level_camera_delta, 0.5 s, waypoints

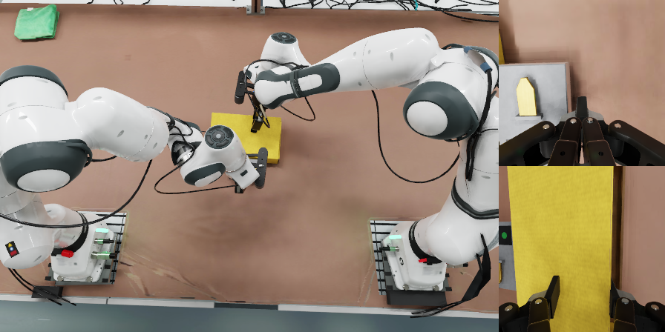R 11 1018 533, -22 94 -25, 9 27 96, 51. L -20 1061 335, 18 98 -2, -13 0 -99, 0. Camera 1094, -1 94 35, 100 1 0

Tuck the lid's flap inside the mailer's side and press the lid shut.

R511513528510501497499 L500500500500500500500
